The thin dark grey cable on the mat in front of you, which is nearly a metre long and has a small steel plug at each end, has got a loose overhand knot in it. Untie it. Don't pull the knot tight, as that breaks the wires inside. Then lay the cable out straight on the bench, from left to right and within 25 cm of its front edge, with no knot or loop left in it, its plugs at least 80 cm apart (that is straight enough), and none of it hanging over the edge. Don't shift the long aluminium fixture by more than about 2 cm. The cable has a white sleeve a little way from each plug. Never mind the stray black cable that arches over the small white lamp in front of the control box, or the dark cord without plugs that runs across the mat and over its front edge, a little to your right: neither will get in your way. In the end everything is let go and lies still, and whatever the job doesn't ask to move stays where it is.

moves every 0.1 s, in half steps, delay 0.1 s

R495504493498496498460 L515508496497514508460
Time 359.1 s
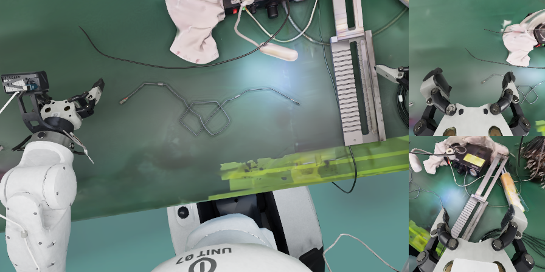C596 R580672288450557565580503559121e594654174 L412666273494560580600499508120e402650148

R490508484497492493460 L530518493494528513460
R484512477493488491460 L534522490493532515460
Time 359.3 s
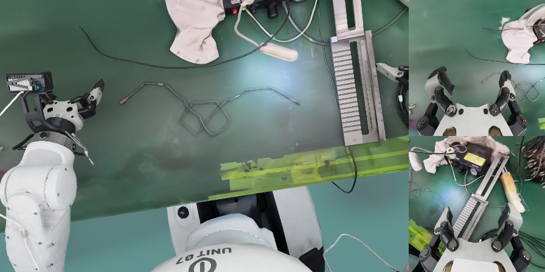C596 R580673287449558564580502561098e594654174 L414667273498561579600503501098e401649147

R480514474494486489460e539468484 L532522489493532517460
R480514472494484489460e545462483 L534522490491534517460
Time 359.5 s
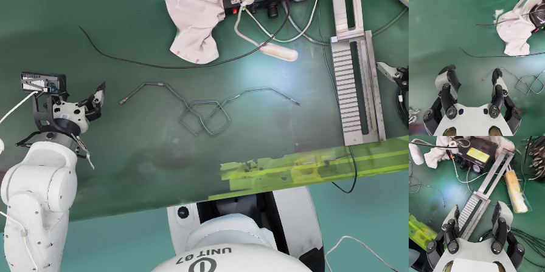C596 R578674285448561560576501565061e598651172 L419670271505563577598510486061e397647147

R481520468492484487460 L534522491491534515460
R481516470492484488475 L532522491493532515475
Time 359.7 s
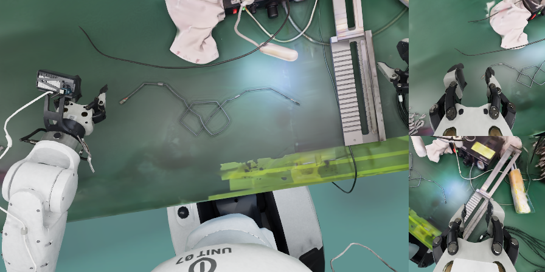C596 R577675282448564557573499568039e600649171 L422671271510565575596514476039e395645148

R481516470492484488489e534468493 L532522491493532517488
R480514472494484489500e537464494 L534522491493532517500
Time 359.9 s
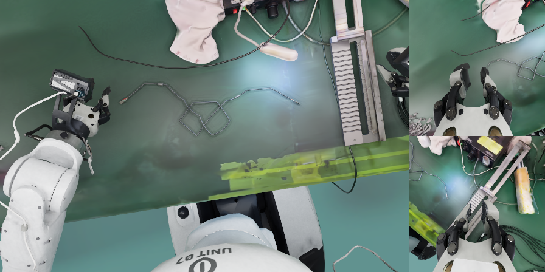C596 R574677279448568551569498573021e604646170 L427674269516569571590520461021e393643150

R481518470492484487500 L532520491493532517500
R481516470492484488500 L532522489493534517500
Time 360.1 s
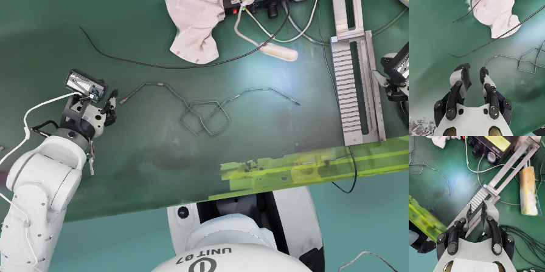C596 R573679276448572546565497576021e607643170 L431677268520572567583524450020e391642152

R481516470494484489500 L532522491493534517500
R481516470494484489500e532464501 L534522491493532515500
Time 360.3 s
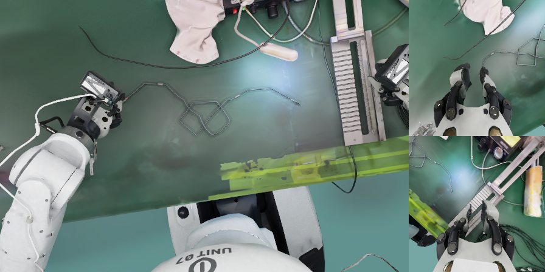C596 R571681273449575542560497580021e609640170 L434679267524575562575527439020e389641155

R481514470492484488500e537456506 L534520491493532515500
R481516468492484487500 L532520491491532517500
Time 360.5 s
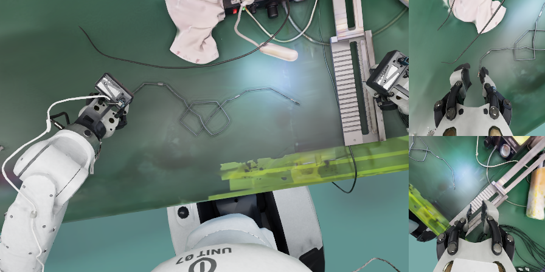C596 R569682270450578537556496583021e611637170 L438681266527577557565529430020e389641158

R481518470492484488500 L532520493493532517500
R480516472492484488500e526468514 L536520494493534515500
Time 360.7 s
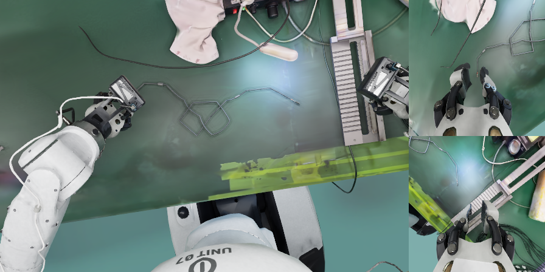C596 R568683268451580534552496585021e613635171 L440683265528580553557531424020e389641160

R478516474494484489500e529464519 L534522491493532515500
R478518472494484489500 L534520491493532517500
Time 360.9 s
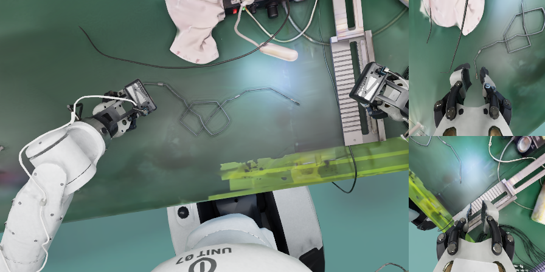C596 R565685265453584528546496589021e616632173 L445686264529584546543532415020e389641165

R478518472492484488500 L536520492493534517500
R478518476492484488500 L536520494493534515500
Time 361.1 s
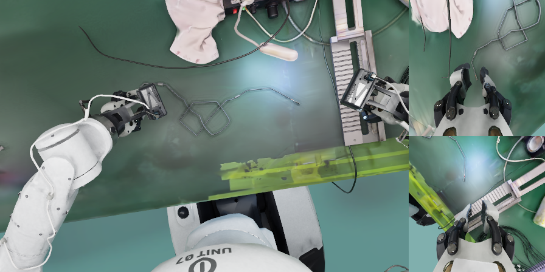C596 R564687263454586524543497590021e618630175 L448688263529586541533532411020e390641168

R476516476494484489500 L534522493493532515500e495484552
R475516478494484489500e524466538 L534522493493532517500e492476558
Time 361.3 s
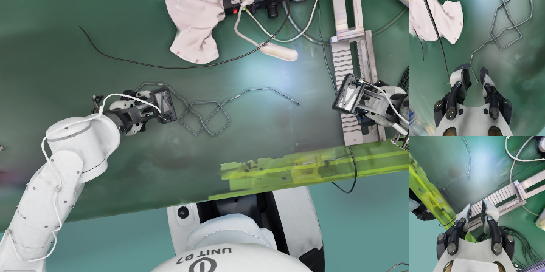C596 R561689260458589519536498593021e620627178 L453691262529589534517530406020e390640174

R475518480494484489500e525460547 L530522491493534517500
R470526475494484487500 L532522491493534517500
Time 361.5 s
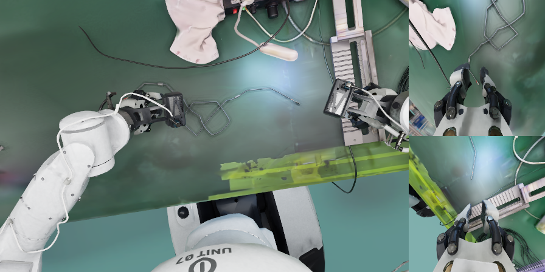C596 R560690258459590516533498594021e622625181 L455693261527591530507529404020e390639178

R460530473496488487500 L534522491493534517500
R455532478496488487500 L534522493493532515500e508474562
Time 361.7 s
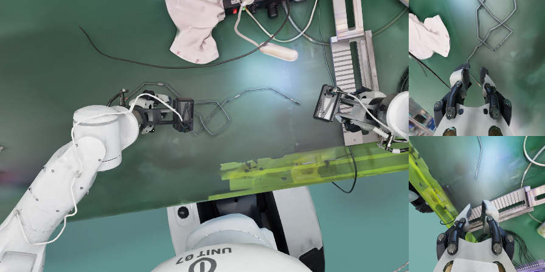C596 R557693256463592512529499596021e623622186 L458695259525594524493526404020e391638183

R454534484496488487500 L532524493493532515500e503462567
R456534497498488488500 L525524494493534519500
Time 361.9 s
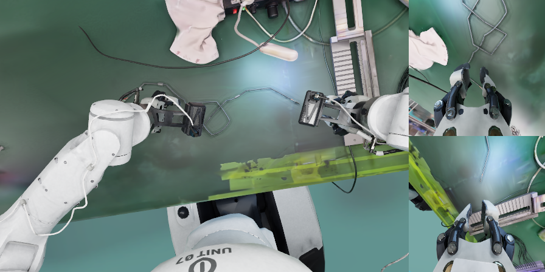C596 R552697254467594510526499597021e624622192 L462698258523596518480523405020e393636189

R457534505498490488500 L530524493493534517500
R455532515498490488500 L529524495493534517500
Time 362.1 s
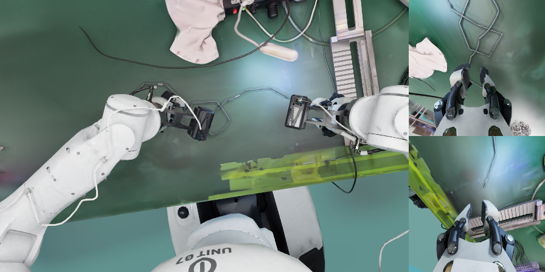C596 R548701253472596507522499598021e622624199 L465701257519597513467519407020e394632196

R448530520498490489500 L525526496495534519500e526428587
R451528524499494494500 L521524497495532517500
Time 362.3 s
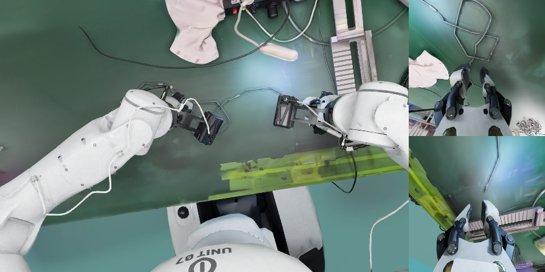C596 R543705255478597505517499599021e616634203 L469704255514599507453513413020e397625206

R455526527501496496500e461538542 L516524499495530517500
R467522525501498496500e470518544 L515522496495526515500e545446560
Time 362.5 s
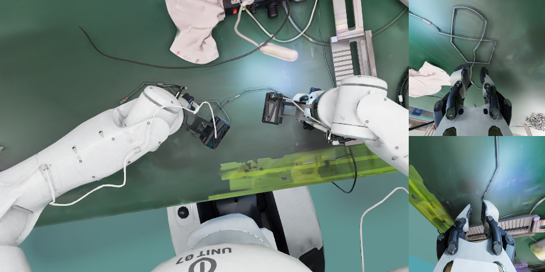C596 R539708257479598504516499599021e611638206 L471707255509600504443508418020e401619213

R475518526501500496500 L512520498496524513500e546450552
R480516523 L506516503498520512500
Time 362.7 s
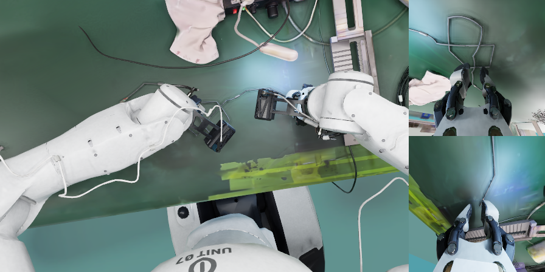C596 R536710260481598504516499599021e608641210 L473709254505600501436504423020e405615218

R483512519498500498500 L506514501499516508500
R490508512e495490532 L507510497497510506500
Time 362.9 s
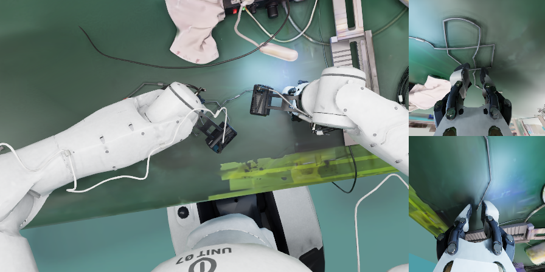C596 R535711262482598504516499599021e606642212 L474711254502600501431502427020e409613221

R492506511e503480531 L502506498499508504500e525470522
R503502509 Le516474515
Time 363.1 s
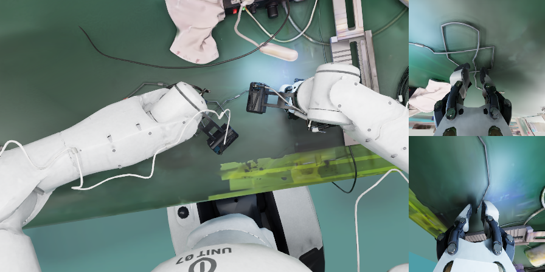C596 R533712262482598504516499599021e606641214 L475711253501600500429500429020e411611223

L495500503
hold
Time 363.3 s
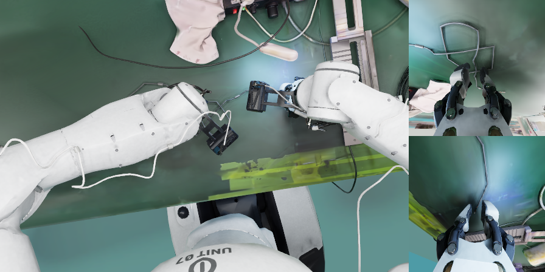C596 R533712263482598504516499599021e606640215 L474711254500600500429500430020e411609224

hold
hold
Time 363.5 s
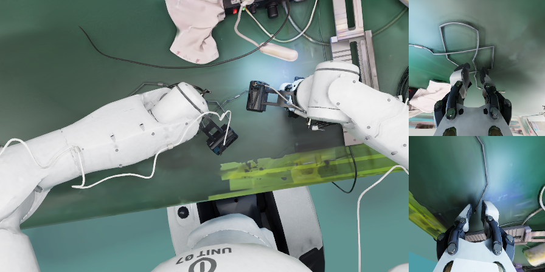C596 R534712263482598504516499599021e606640215 L474711254500600500429500430020e412609224

R502506502500502498500 L502504502
R501510504501504496500 L501508506
R500508502 L501508504e520478514
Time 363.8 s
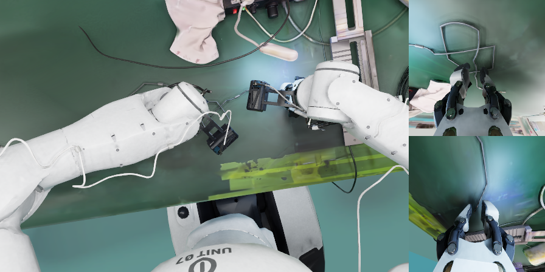C596 R534713263483598504517499599021e606641215 L474712254500600501429501430020e412609224

R500508502500504498500e504488515 L502510500498498502500e525470518
R501510504500506498500e503486519 L495508507
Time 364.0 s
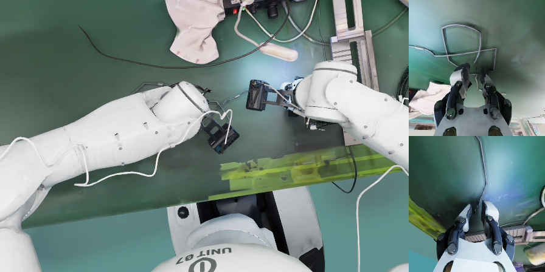C596 R534714263484599505519499598021e606640216 L475713254500600499429500430020e414607226

R505508505 L495506507
R501508504498504498500 L499508504e520478512
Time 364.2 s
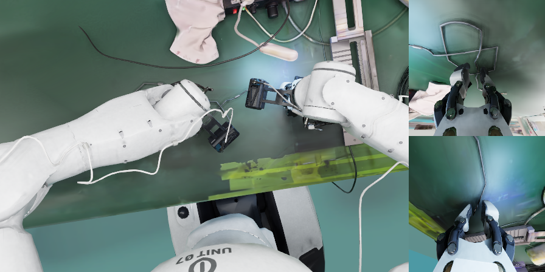C596 R534714264485599505520498598021e606639217 L475713255500600500429500429020e416605226

R501510504499506496500 L502512502e526474514
R498508502e500492514 L495506505
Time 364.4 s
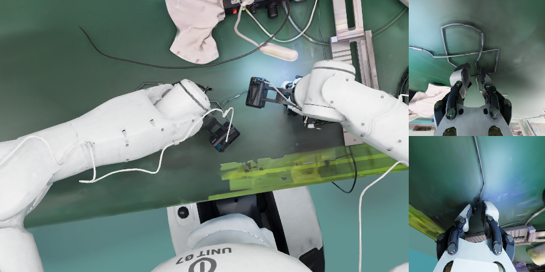C596 R535716264486599505522498597021e605639218 L475715255500600499429500430020e418603228

R498506500e506486515 L493504503
R502504502 L500506500e519480509
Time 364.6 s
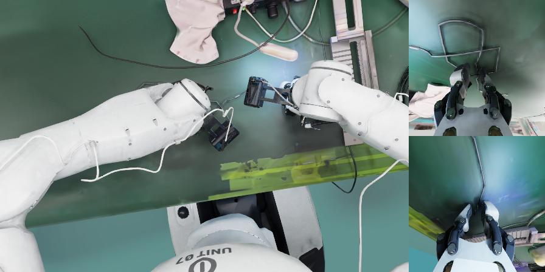C596 R534716264486599505523499597021e605639219 L475715255500600500429499429020e419602228

R502506500 L500508500e525476510
R500508500 L495506503
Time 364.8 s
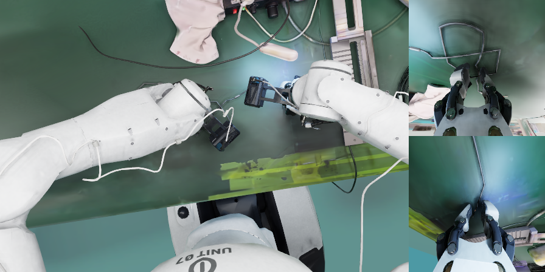C596 R534717264487599505522498597021e605638220 L475716255500600499429500429020e421601229

R500508500 L495506503
R498508498e503490509 L500506500
